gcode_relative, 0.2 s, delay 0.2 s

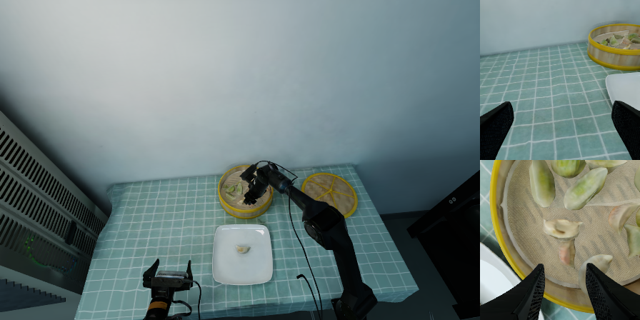R 428 -30 97, 13 22 -97, 68 -73 -7, 41. L 172 272 152, 94 -10 -34, -14 -99 -9, 99. Camera -87 51 953, 65 -4 -75, -10 -99 -3

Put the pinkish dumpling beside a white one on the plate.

T1 G91 G1 X1.1 Y1.5 Z-10.0 A-0.1 B0.2 C0.0 S33.2
